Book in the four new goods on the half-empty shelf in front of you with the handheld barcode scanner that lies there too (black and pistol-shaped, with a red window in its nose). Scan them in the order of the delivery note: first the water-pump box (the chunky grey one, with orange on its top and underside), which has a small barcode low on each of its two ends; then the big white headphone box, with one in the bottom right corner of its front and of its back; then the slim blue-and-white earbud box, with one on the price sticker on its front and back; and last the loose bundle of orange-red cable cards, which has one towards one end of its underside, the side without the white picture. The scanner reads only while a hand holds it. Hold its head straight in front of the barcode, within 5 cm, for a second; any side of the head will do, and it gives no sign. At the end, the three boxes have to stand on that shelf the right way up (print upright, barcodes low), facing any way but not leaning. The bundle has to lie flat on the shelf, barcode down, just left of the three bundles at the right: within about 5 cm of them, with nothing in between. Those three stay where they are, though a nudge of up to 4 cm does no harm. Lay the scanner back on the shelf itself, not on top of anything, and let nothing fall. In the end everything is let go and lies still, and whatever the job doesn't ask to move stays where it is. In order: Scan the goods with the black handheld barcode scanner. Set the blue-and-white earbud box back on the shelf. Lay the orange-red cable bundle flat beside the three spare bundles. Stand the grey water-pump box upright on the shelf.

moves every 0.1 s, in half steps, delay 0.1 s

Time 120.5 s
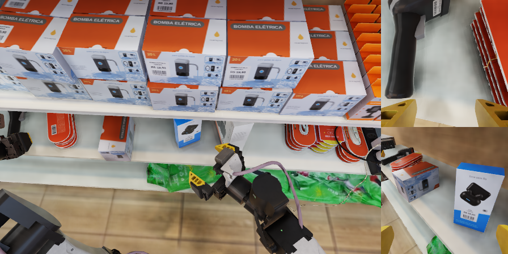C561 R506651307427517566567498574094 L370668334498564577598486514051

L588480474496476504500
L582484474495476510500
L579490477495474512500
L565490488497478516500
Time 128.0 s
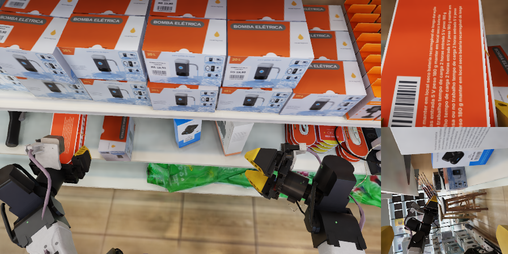C561 R533641303416519551516598489094 L423650319514528595598508483069

R489460483506490506500 L609512481526564536490
R491462487508492501500 L611514485531566540490
R493464490510494501500 L607518485533566544490
R493464492512496499500 L605518485537566546490
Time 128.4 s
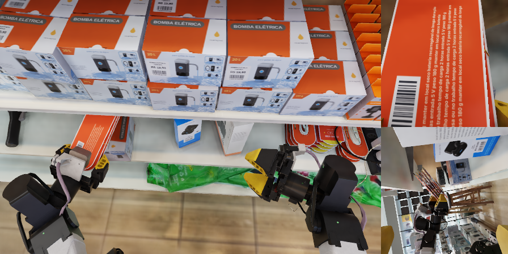C561 R533640302414518548513598486094 L439650316536520591585533459069

R494464494512496499500 L601516483541564547490
R496464494512496499500 L601514481543564545490
R496464494512496499500 L599512479543562541490
R496472494510496499500 L601508477547564537490
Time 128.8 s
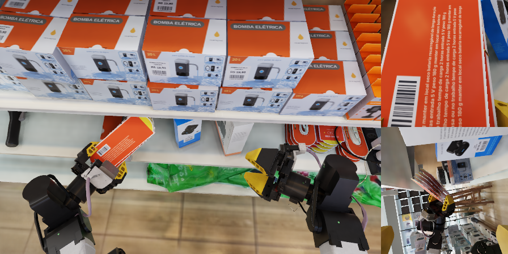C561 R533637302414517548514598489094 L454650314558512580557564449069

R496484494506498500500 L602506473548564535490
R498494496 L612502469552566531490
L618502466554568528490
L624502462552568523490
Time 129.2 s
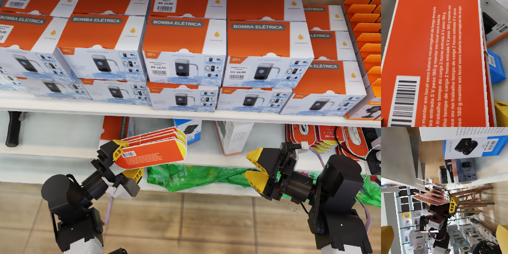C561 R533635301414516548514599492094 L472645310581502559522591466069

L624500462549564519490
L616504466537552508490
L607508475526540500490
L591516484508528493490
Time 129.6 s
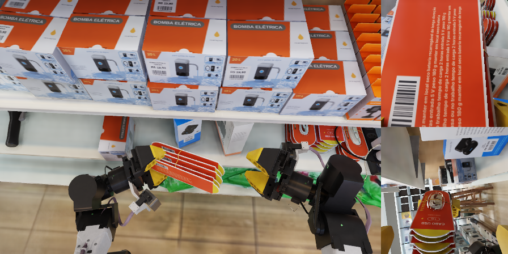C561 R533635301414516548514599492094 L494640302597496525506600494069

L578524495491518491490
L545526509486506493490
L517524517486496495490
L501522520486492497490
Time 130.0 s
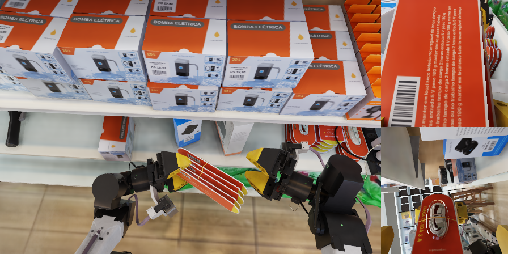C561 R533635301414516548514599492094 L504641299599493514508600496069

L499520516488492499490
L499520514488494499490
L499520514488494499490
L499520510488496499490
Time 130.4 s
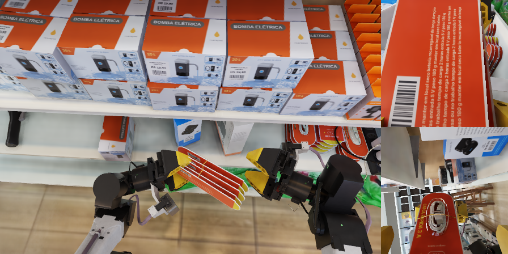C561 R533635301414516548514599492094 L503641300598492517509599494069

L499516508492498499490
L500508504
hold
hold
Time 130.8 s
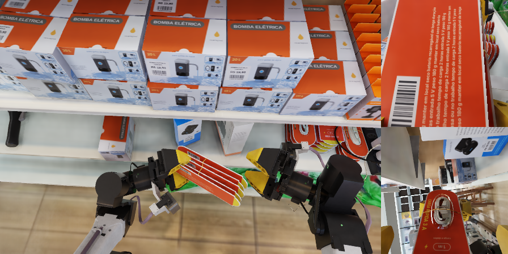C561 R533635301414516548514599492094 L503643302598492518509599491069

hold
hold
R493494490502496506500
R485490481505492510500
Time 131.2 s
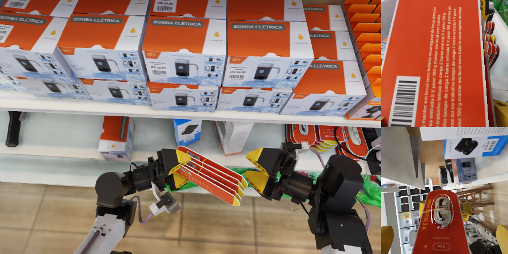C561 R533635301414515549514599493094 L503643301598492518510599491069

R472500464499486510500
R461526450487480509500
R457534453482478507500
R457532455484478505500
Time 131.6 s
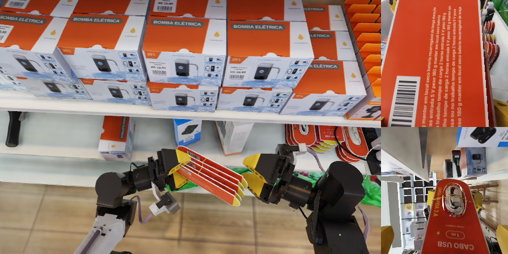C561 R527631295410510542511599499094 L503643301598492518510599491069

R459530457486478505500
R461530458486478503500
R474530474488486503500
R487528487490492501500
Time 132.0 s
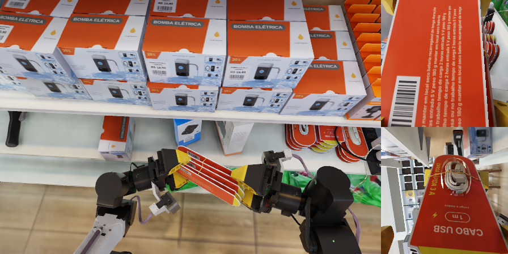C561 R521632288406510531510600498094 L503643301598492518510599491069

R496528496490498501500
R498526498490498501500
R498526498490498501500
R498526498490498501500
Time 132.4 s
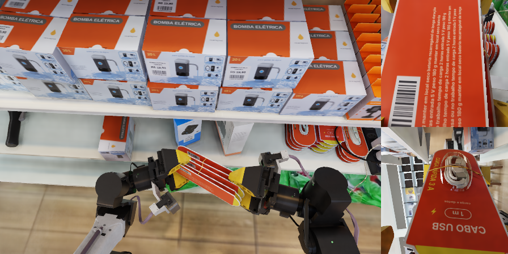C561 R521632288405510531509600497094 L503643301598492518510599491069

R498522498492498501500
R500514498
R500506500
hold
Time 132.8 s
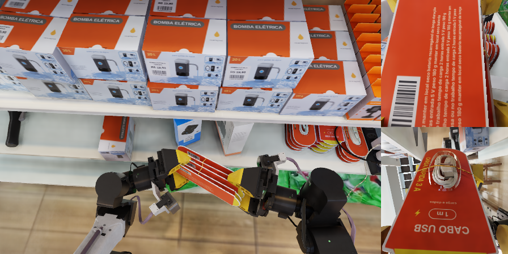C561 R521635287405511530509599494094 L503643301598492518509599491069

hold
hold
hold
hold
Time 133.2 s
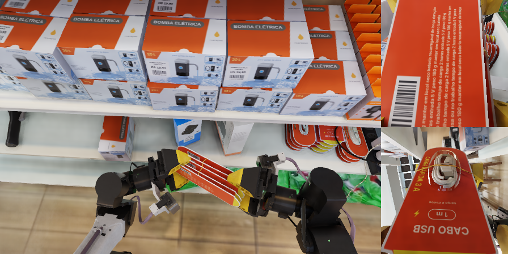C561 R521635288405511529509599493094 L503643301598492518509599491069

hold
R500500500500500500460
R500500500500500500460
R502504502498502500460 L498494500
R502504502498502498460 L498492502
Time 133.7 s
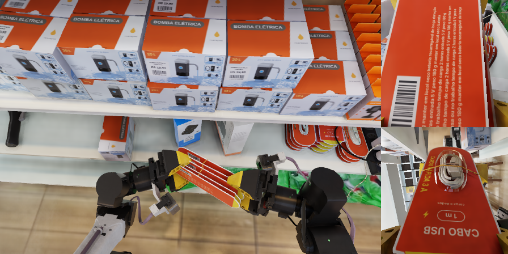C561 R521634287405510529509599495071 L504644301598493517509599490069

R502504502498502498460 L498492502
R502504502498502498460 L498492502
L498492502
L498492502
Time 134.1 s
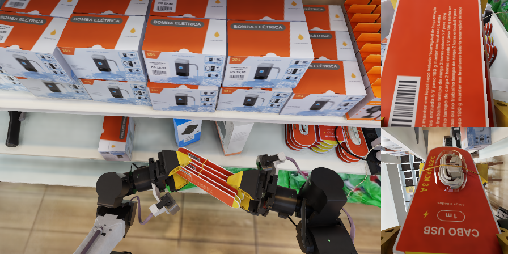C561 R521634287405510529509599495071 L504644301598493517509599490069

L498492502
L498492504
L498492504
L498492504
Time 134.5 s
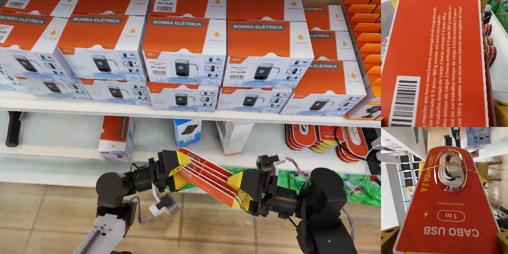C561 R521634287405510529509599494070 L504644301598493516509599490069

L498492504
L498492504
L500492502
L500492502
L498492504
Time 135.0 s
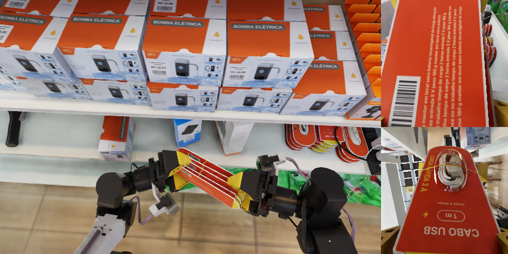C561 R521634287405510529509599495070 L504644301598493517509599490069

L498494504
L498494504
L500494504
L500494504
L500496504
L498496504
L498496504
L498496504
L500496504
L500496504
L500496504
L498496504500498500526
L498496504500498500526
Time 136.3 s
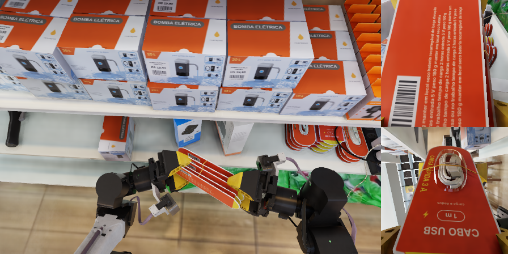C561 R521634287405510529509599495070 L504644301598493517509599490072

L500498502500500500521
L503514492
L503514492502504506500
L501514492502504506500
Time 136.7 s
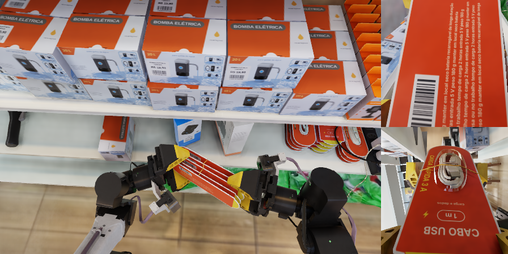C561 R521635287405511530510599494070 L503641302598491519511599489094

L490514475502506504500
L479512457502506504500
L468514440500508504500
L461516432496506502500
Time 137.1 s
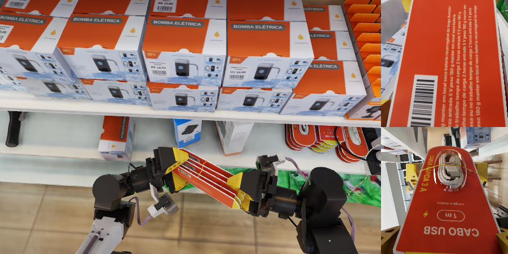C561 R520634285404510525509599494070 L501640298598491519510599493094

R503504510500506498490 L456522445480504503500
R503504514502508498490 L453526459464504506500
R521530509505522480490 L445532484444494500500
R536556504507536461490 L440530498433486494500
